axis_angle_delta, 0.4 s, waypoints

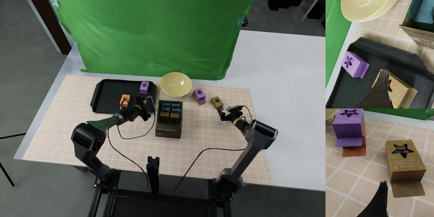R 458 -360 45, 84 36 -40, 39 -92 0, 72. L 388 128 124, 69 -30 -66, -72 -37 -59, 73. Camera -170 11 982, 54 3 -84, 8 -100 2

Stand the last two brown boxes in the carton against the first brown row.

right position: 0.1 -0.1 0.1; rotation: 0.96 0.19 -0.19 0.4; gripper: 7.3
left position: 0.2 4.0 -4.0; rotation: -0.66 0.10 0.74 45.6; gripper: 7.3
